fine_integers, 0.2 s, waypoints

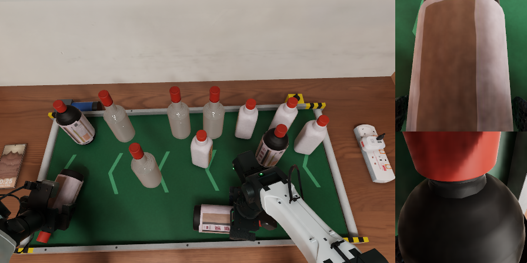R 209 -121 77, -15 29 -94, -98 8 18, 95. L 264 387 74, 60 -14 -79, -23 -97 0, 95. Camera 78 -37 843, 48 1 -88, -1 -100 -2
20880,-12105,7691,-20172,22426,4941,9476,26441,38660,7401,28825,-3321,9891,9462

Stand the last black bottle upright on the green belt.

20880,-12105,7691,-20172,22426,4941,9114,26454,38636,7401,28819,-3310,9887,9115
